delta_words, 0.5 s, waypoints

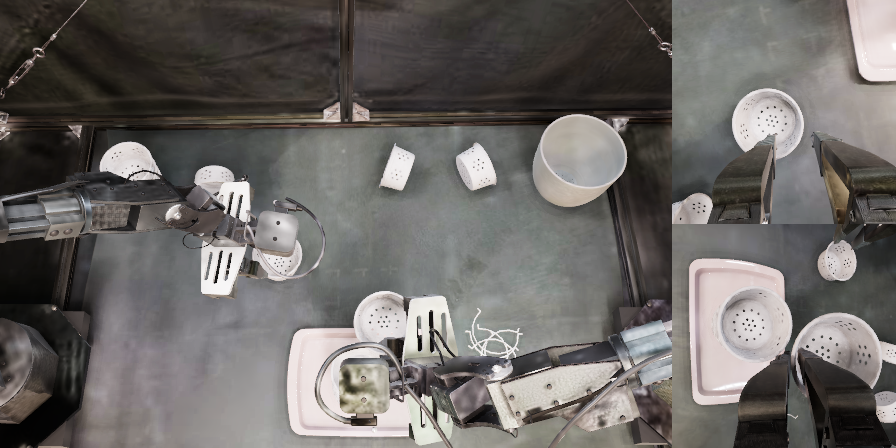R 51 772 172, -41 84 36, -2 -41 91, 3. L -111 875 323, 41 91 0, -13 6 -99, 28. Camera 955, -1 92 40, 100 1 0

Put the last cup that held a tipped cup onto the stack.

R left 28 down 5 near 42 ccw 1 tipleft 1 close 3 L right 9 down 45 near 5 tipright 1 open 1
